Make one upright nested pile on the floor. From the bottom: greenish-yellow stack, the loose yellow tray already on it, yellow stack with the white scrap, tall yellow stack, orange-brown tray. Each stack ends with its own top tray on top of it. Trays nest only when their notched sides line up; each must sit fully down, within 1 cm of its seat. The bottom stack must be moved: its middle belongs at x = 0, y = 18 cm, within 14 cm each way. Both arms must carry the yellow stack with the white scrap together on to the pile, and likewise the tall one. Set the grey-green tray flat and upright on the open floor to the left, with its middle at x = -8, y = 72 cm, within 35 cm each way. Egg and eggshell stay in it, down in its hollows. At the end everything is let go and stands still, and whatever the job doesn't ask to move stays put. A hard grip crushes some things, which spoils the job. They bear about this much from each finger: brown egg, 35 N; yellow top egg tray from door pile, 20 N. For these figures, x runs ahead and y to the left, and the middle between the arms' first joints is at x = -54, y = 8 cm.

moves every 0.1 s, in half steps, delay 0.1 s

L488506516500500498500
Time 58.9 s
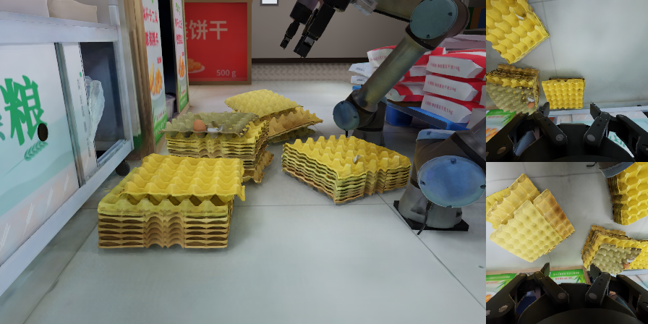C520 R543515629452588501494498400088 L533516450453588504492500400088

L477514534500502494500
L453528569498504488500
L438536591498504484500
L422544613498504482500
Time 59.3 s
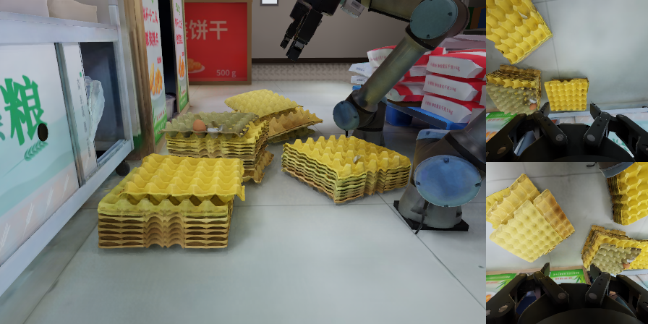C520 R543515629452588501494498400088 L526520461459591504490500401088

L420546615498504482500
L418548619498506480500
L420548617498506480500
L418548619498506480500
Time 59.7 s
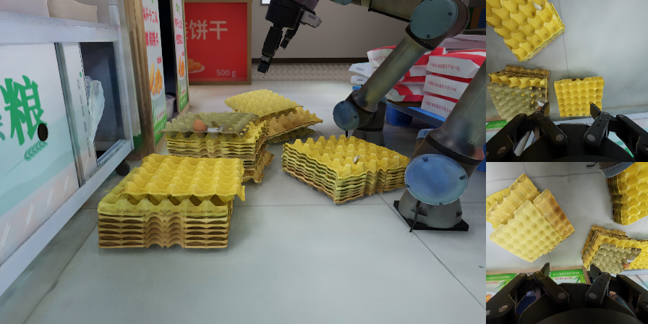C520 R543515629452588501494498400088 L511529482471595504486500401088

L420548619496504480500
L420548619496504480460
L420548617496504480460
L420548617498506480460
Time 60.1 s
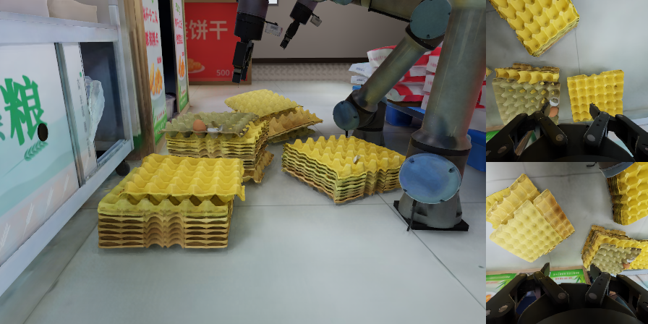C520 R543515629452588501494498400088 L496537504483598502483499401068

L420548619496506480468
L422548615496506482484
L424548613496504482491
L436540593498504484500
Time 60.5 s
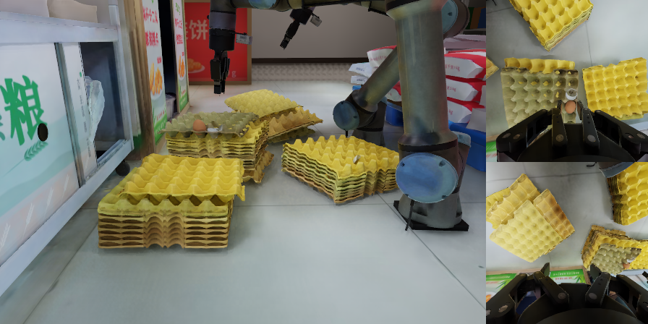C520 R543515629452588501494498400088 L481546526495600500480499402036

L445534581498504486500
L465524553498502490500
L475518540498502494500
L488508518
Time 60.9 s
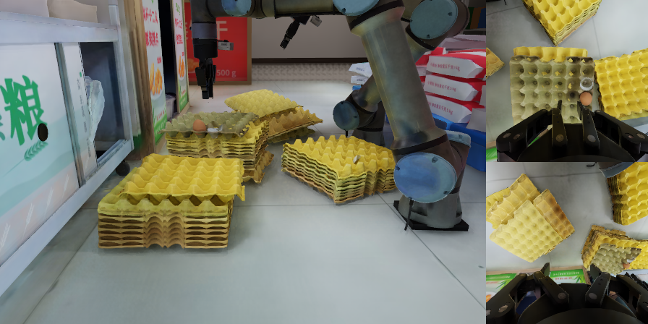C520 R543515629452588501494498400088 L474551537502600499478499402036

L494504510
hold
hold
L500524500
L502546500
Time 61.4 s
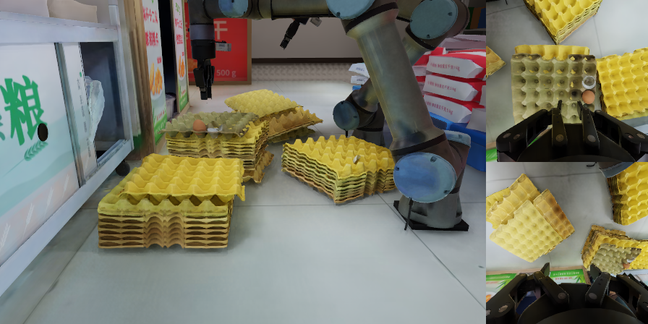C520 R543515629452588501494498400088 L473552538502600499478499402036

L502574502
L502582502
L502582502
L502574500
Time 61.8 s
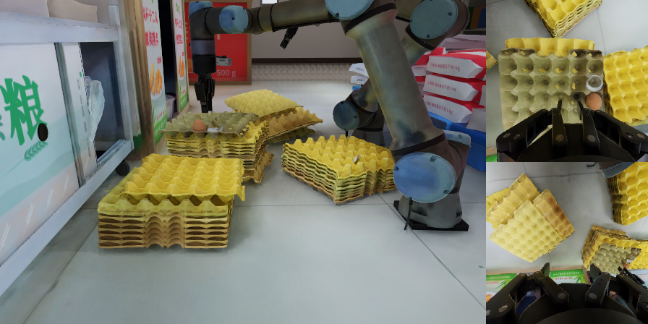C520 R543515629452588501494498400088 L473566539502600499478499403036

L500560500
L500550500
L500534500
L502526498
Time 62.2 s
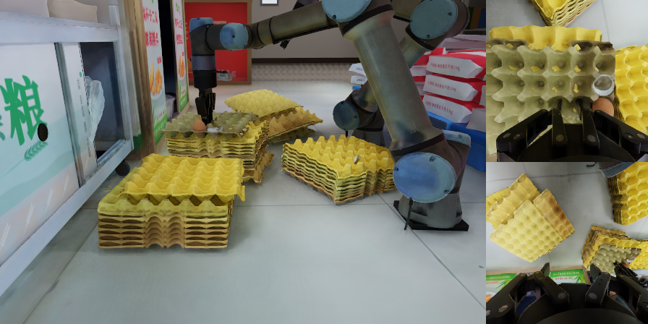C520 R543515629452588501494498400088 L473575539502600499478499403036

L502514498
L500506500
L500500500500500498464
L500500500500500498464
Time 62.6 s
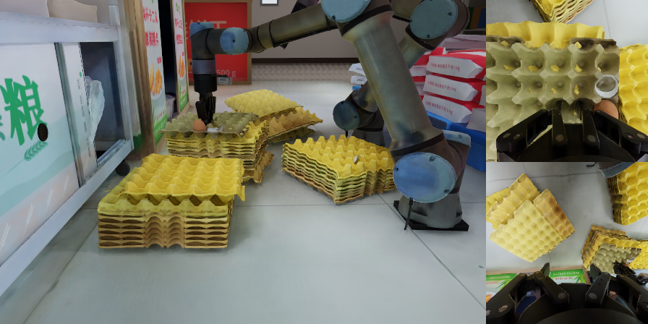C520 R543515629452588501494498400088 L473577539502600499478499403034

L500500500500500500466
L498500500500500500483
L500500498500500500483
L500500498500500500483
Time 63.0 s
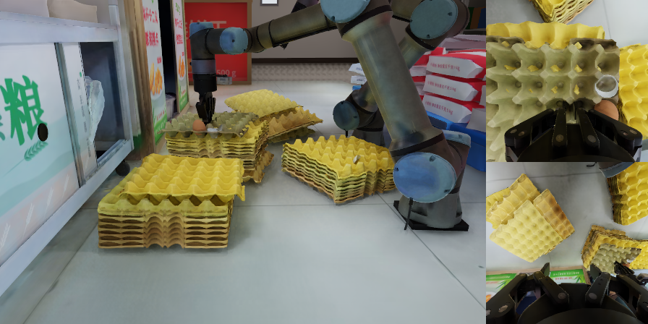C520 R543515629452588501494498400088 L473577539502600499478499403017

hold
hold
hold
L500482500
L500464500
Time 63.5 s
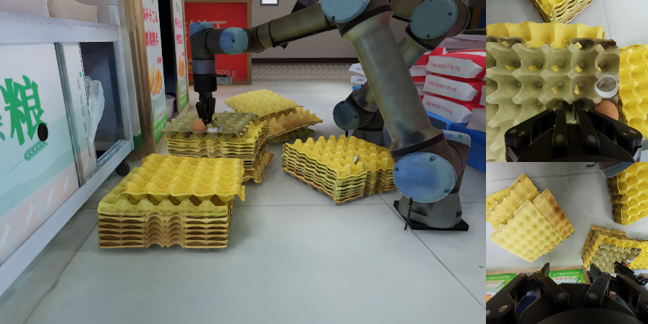C520 R543515629452588501494498400088 L473577539502600499478499403017

L498444472500504500490
L495438444500508500490
L492446394500516500490
L490456370500520500490
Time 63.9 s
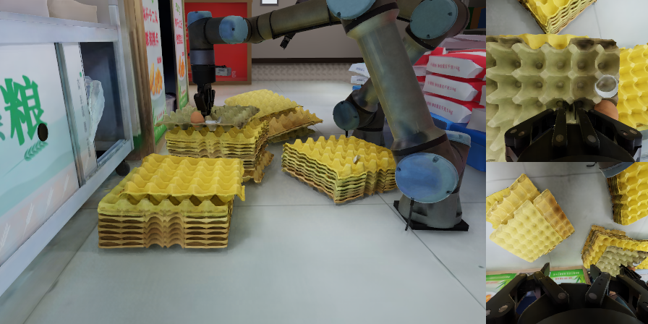C520 R543515629452588501494498400088 L473567530503600498473499404017

L489472346500526500490
L489480346502528500490
L489488346502532500490
L489488350502534502490
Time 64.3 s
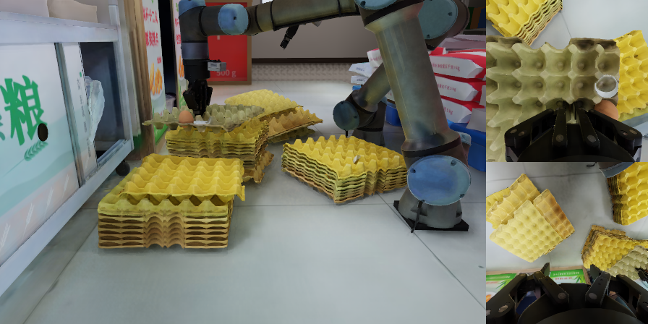C520 R543515629452588501494498400088 L470563501503600499456500410017

L489492352500536502490
L489492348500538502490
L487494350500540500490
L487496354502540500490
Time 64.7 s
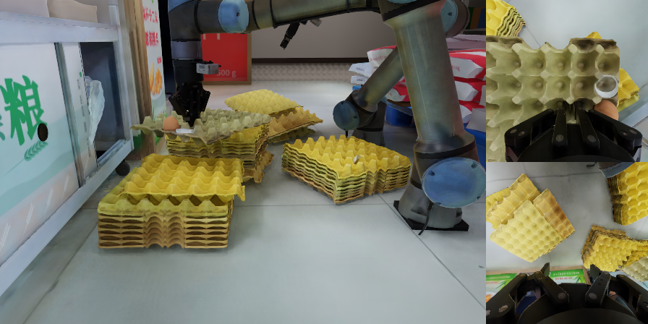C520 R543515629452588501494498400088 L468562474501600498436500423017

L489496358502540500490
L489498358502540500490
L489498360500540500490
L491500358500540500490
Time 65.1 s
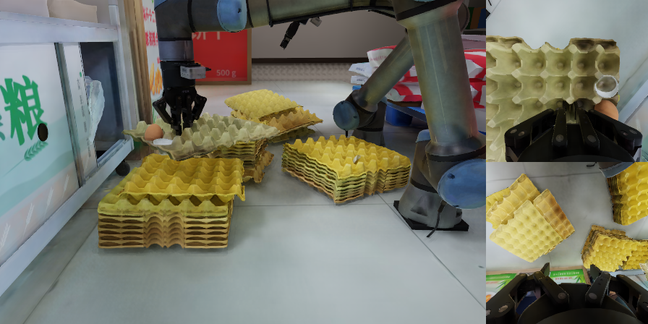C520 R543515629452588501494498400088 L466562448501600499418500442017

L493502360500540500490
L493504358502538500490
L495508360500536500490
L495510360500536500490
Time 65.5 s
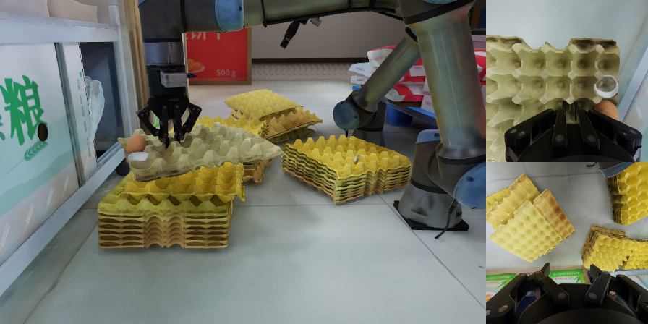C520 R543515629452588501494498400088 L465563422501600499407500464017

L497516360500534500490
L497522356502532500490
L499532356502528500490
L497538360500526500490
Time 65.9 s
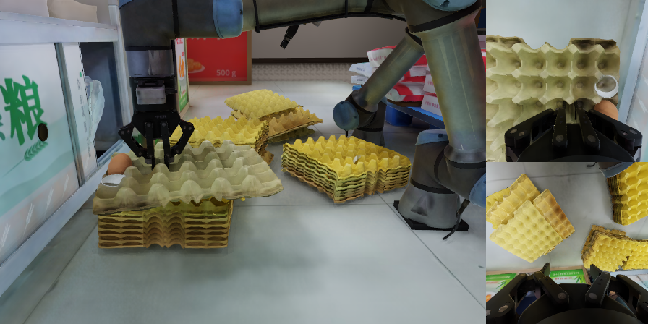C520 R543515629452588501494498400088 L465567396501600500401501484017

L498558366500522500490
L498574368500518500490
L498606390500510500490
L496626414
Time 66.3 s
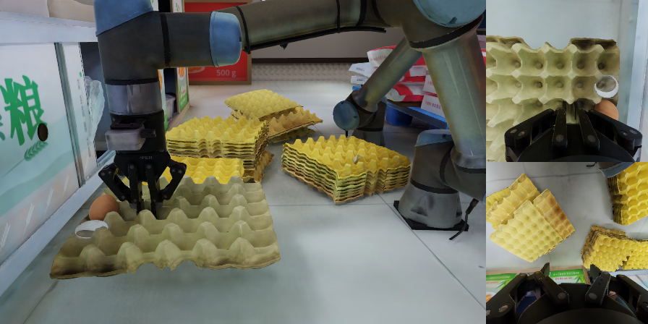C520 R543515629452588501494498400088 L464580372500600499400500496017

L499634440
L499630450
L499606464
L499590472
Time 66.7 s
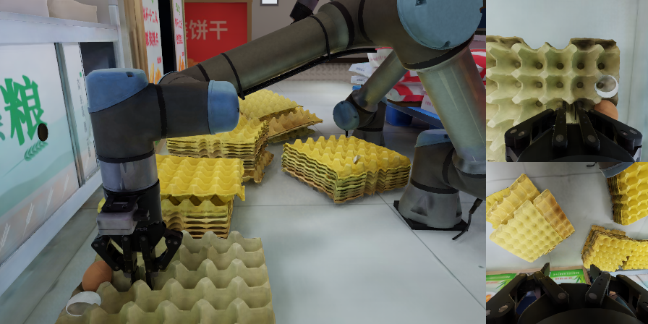C520 R543515629452588501494498400088 L464603362500600499400500496017

L502560484
L502544494
L502530500
L502528500
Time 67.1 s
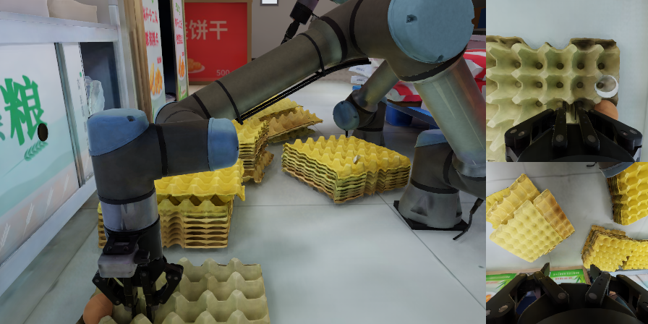C520 R543515629452588501494498400088 L464612360500600499400500496017

L500518500
L500508500
L500502500500500500519
L500500500500500500519
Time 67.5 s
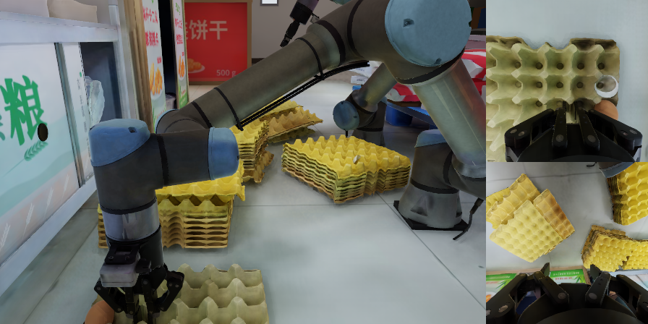C520 R543515629452588501494498400088 L464614360500600499400500496017

L500500500500500500519
L500500500502500500509
L500498500
hold
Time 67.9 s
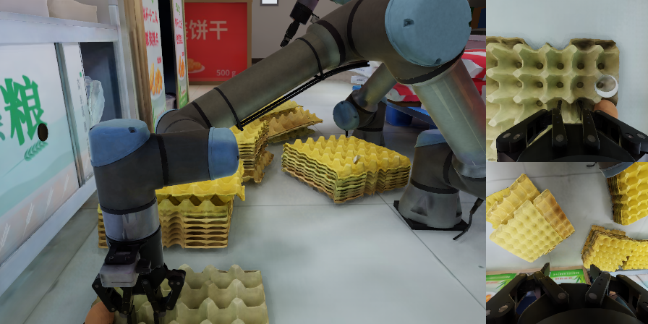C520 R543515629452588501494498400088 L464614360500600500400500496036

hold
hold
L500478500
L500458500
L498422514498512500500
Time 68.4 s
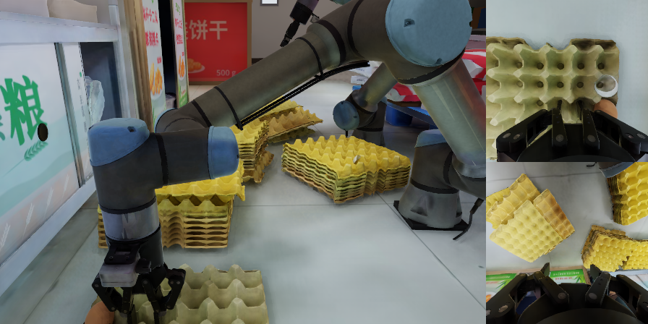C520 R543515629452588501494498400088 L464611360501600500400501496036

L497404528498522500500
L491404572498544500500
L490420602498554500500
L488436632498562500500
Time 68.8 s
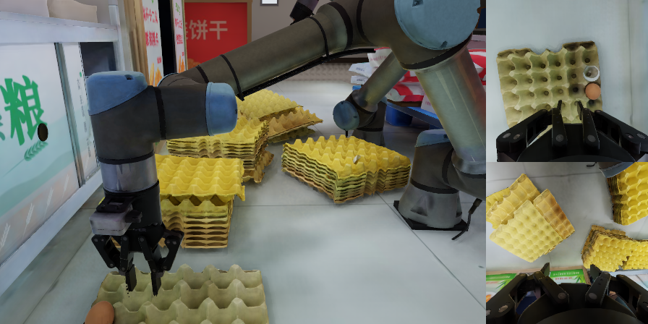C520 R543515629452588501494498400088 L463596371501600499402501519036

L488442634498560500500
L488446638498560500500
L488448638498560500500
L491450640498560500500
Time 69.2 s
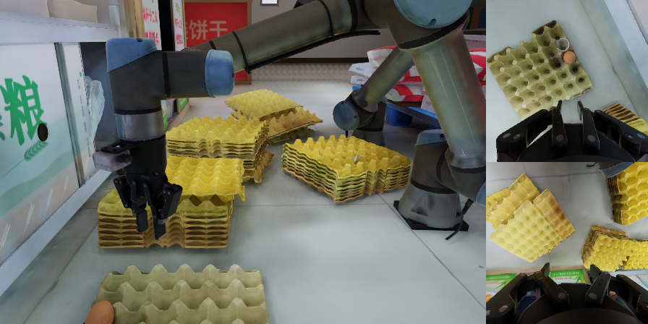C520 R543515629452588501494498400088 L461586396500600497416502555036

L489452640498560500500
L491452640498558500500
L488452638498558500500
L490450638498558500500
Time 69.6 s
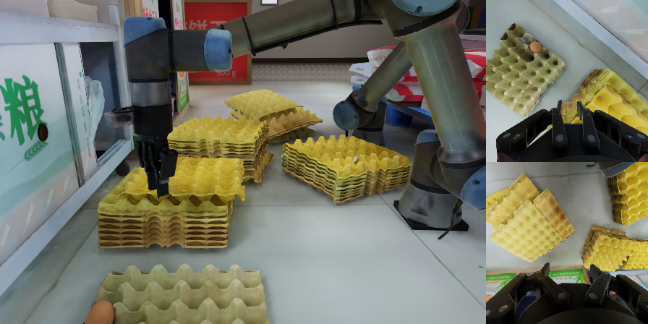C520 R543515629452588501494498400088 L459577422499600496442503582036

L488450638498560500500
L488450636498558502500
L488450634498556502500
L490458614498548502500
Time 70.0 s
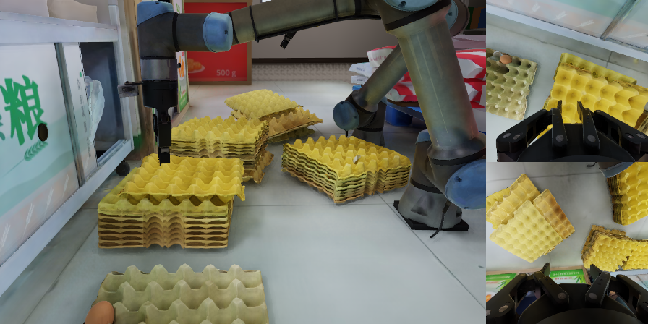C520 R543515629452588501494498400088 L457569447497600495476504597036

L490464596500540502500
L493476564500528502500
L497480546500520502500
L500488522500510500500
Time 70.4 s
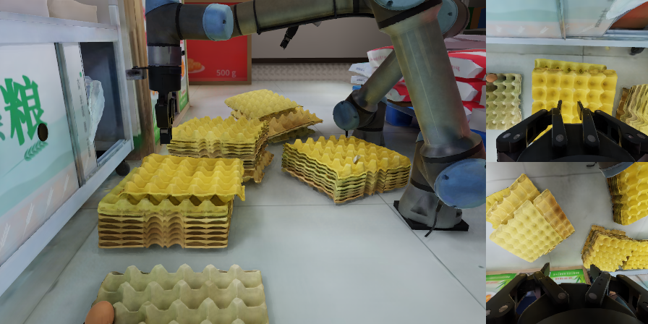C520 R543515629452588501494498400088 L456564461495600496497504600036

L500492510
L500496500
hold
hold
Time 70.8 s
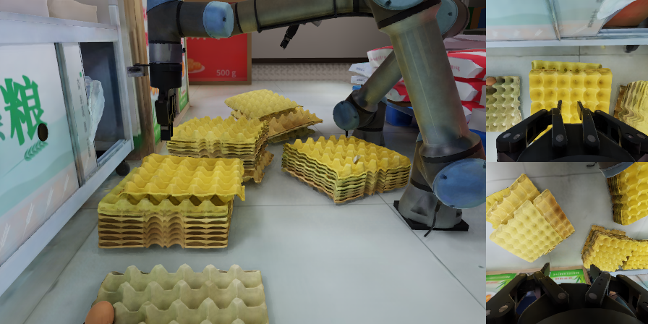C520 R543515629452588501494498400088 L456564462495600496499504600036

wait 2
L512514500
L526530502
L548554501
L558568503
L554576501
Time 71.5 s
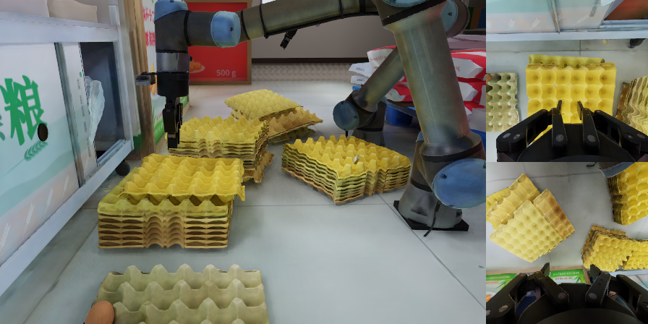C520 R543515629452588501494498400088 L463572462496600496499504600036

L542574503
L522568502
L512562502
L502552500
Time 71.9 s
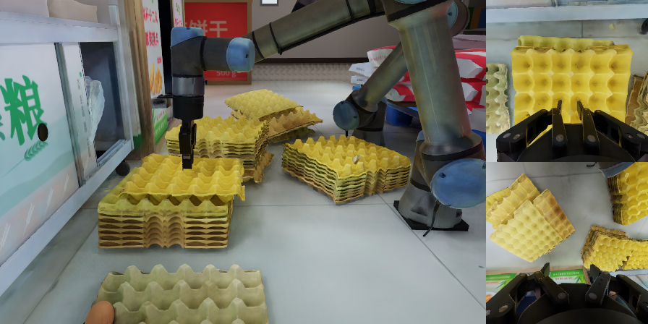C520 R543515629452588501494498400088 L468585462495600496499504600036

L502546500
L502534500
L502526500
L502514500
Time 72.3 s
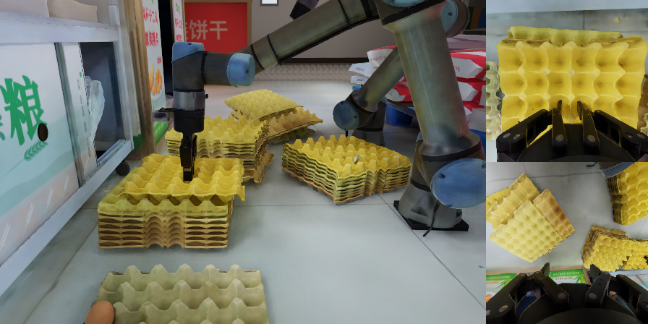C520 R543515629452588501494498400088 L468591462495600496499504600036

L502508500
L502502500500498500481
L502500500500498500481
L500498502500500500483
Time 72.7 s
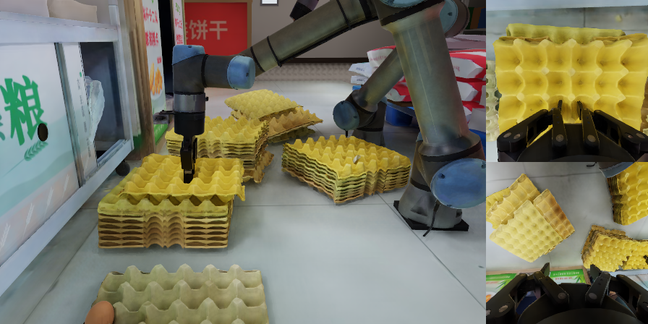C520 R543515629452588501494498400088 L468592462495600496498504600018

hold
hold
hold
hold
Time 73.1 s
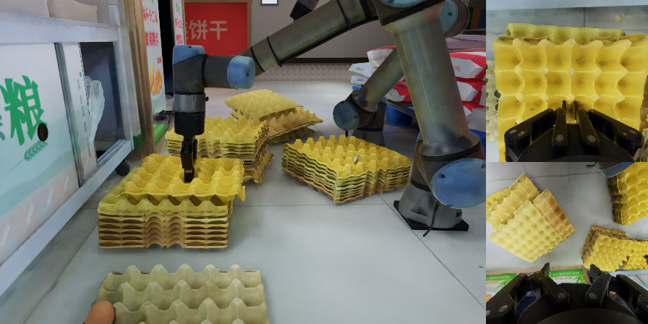C520 R543515629452588501494498400088 L468592462495600496498504600018

L500484500
L500470500
L500452500500490500500
L500444500500480502500
L500450498502454502500
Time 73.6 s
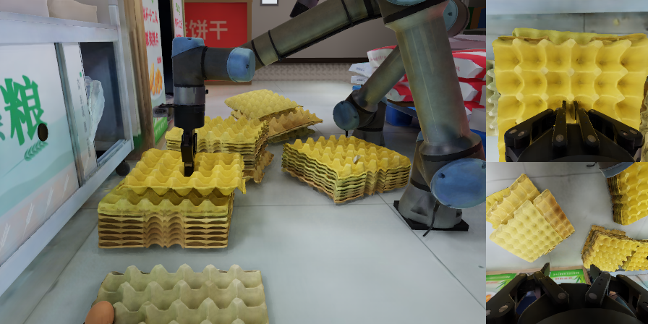C520 R543515629452588501494498400088 L468585462496600496493504600018

L500462498504434502500
L492480494504418502500
L486488490504418504500
L480500488502418504500
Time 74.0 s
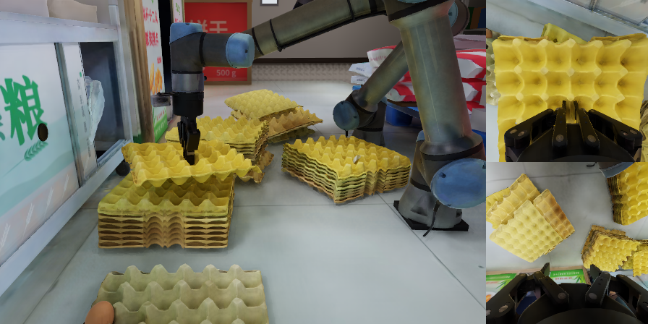C520 R543515629452588501494498400088 L467580462496600496449501586018

L480504488504418502500
L480506488504416502500
L480506486504416502500
L482508486502424502500
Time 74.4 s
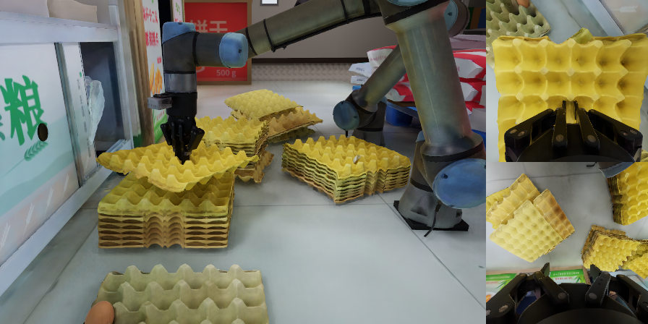C520 R543515629452588501494498400088 L464580460496600496412498548018

L482506486502432502500
L488506486502444500500
L490504486502452500500
L498502490502468500500
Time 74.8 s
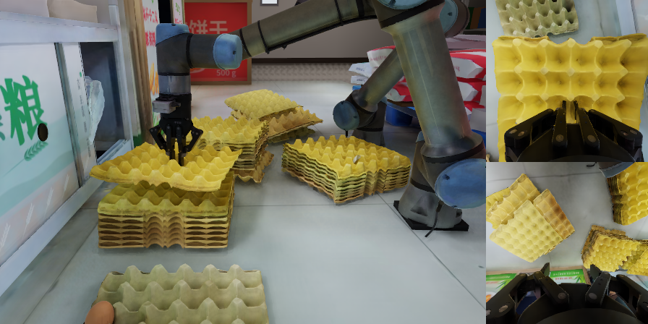C520 R543515629452588501494498400088 L461581458497600496401497512018

L504498494502478502500
L504498496502490500500
L502498498
hold
